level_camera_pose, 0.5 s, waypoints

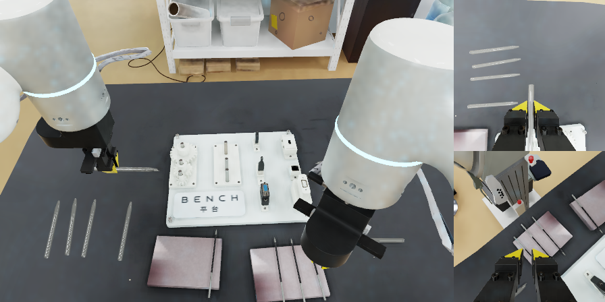R 150 509 212, -9 99 -14, -79 2 61, 13. L -236 500 397, -1 100 8, 2 -8 100, 8. Camera 592, -1 75 66, 100 1 0
R538627303491599486421502561013 L441625349499600508502492600008

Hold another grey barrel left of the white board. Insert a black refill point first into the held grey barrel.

R539634300501600499400501492014 L436644353500600500499500600000
